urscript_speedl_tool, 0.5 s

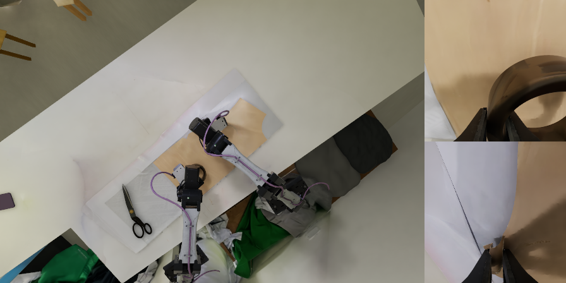R 61 1133 -112, -18 97 18, 45 24 -86, 8. L 1 1097 -355, -2 100 -6, 75 5 65, 15. Camera 1159, 9 98 -16, 100 -9 0

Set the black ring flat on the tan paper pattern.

speedl(in_tool([0.000, 0.000, 0.000, 0.00, 0.00, 0.00]), a=5) # right
rq_move(255) # right
speedl(in_tool([0.007, 0.007, 0.030, -0.02, 0.01, -0.02]), a=5) # left
rq_move(255) # left
